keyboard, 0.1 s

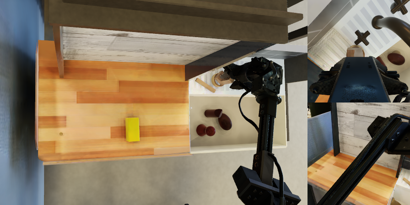R 424 644 100, 2 100 1, 76 -1 -65, 34. Camera 792, 30 95 5, 95 -30 0

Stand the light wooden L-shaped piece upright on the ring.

> a3 r9 s2
